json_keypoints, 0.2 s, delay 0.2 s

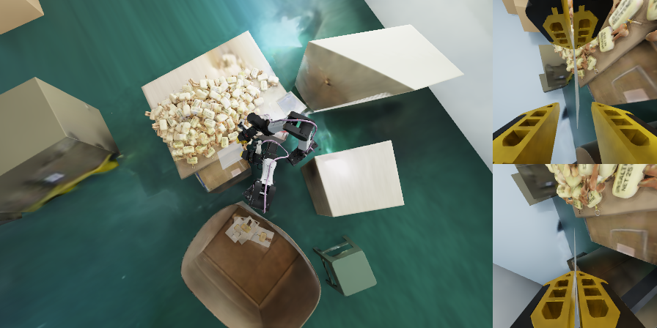R 295 100 210, 11 93 -36, -37 -30 -88, 1. L 207 133 238, 73 50 -47, -40 -25 -88, 41. Camera 56 230 1439, 8 -7 -99, -64 -77 0
{"right": {"points": [282.7, -11.2, 253.4, 299.3, 103.1, 219.4, 291.3, 96.7, 200.5]}, "left": {"points": [119.3, 73.5, 293.9, 195.0, 125.9, 211.0, 219.2, 140.9, 265.2]}}

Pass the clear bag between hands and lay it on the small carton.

{"right": {"points": [282.7, -11.2, 253.4, 299.0, 102.9, 218.8, 291.5, 96.9, 201.2]}, "left": {"points": [122.8, 72.0, 297.3, 205.6, 125.1, 226.0, 219.3, 135.6, 259.8]}}
